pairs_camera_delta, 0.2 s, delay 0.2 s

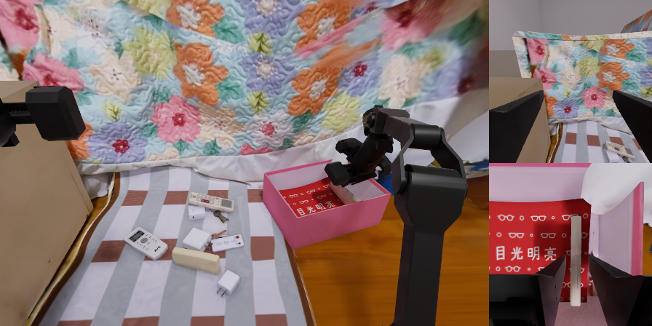R 305 59 779, -11 62 78, 94 -18 28, 28. L -303 -94 368, -12 -58 81, 99 -6 11, 86. Camera 569, 0 -84 -55

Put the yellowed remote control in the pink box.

R: position x=+0 y=-12 z=-8 rotation rx=-0.1 ry=+0.0 rz=+0.0 grip=+1 | L: position x=+0 y=+0 z=+5 rotation rx=-0.9 ry=+0.4 rz=-0.2
